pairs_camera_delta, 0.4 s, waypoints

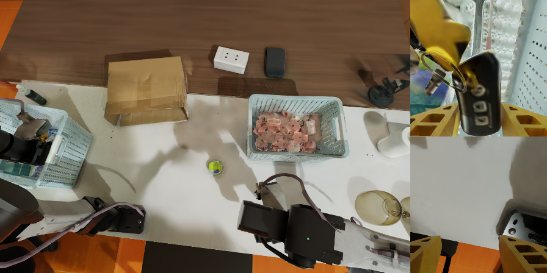R 171 229 571, 5 32 95, 98 -19 1, 49. L -481 62 651, 5 34 94, 99 10 -9, 32. Camera 719, -4 -32 -95

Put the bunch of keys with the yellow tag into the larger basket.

R: position x=+0 y=+0 z=+0 grip=+1 | L: position x=+0 y=+7 z=+16 rotation rx=+0.5 ry=-0.6 rz=-0.4 grip=-32
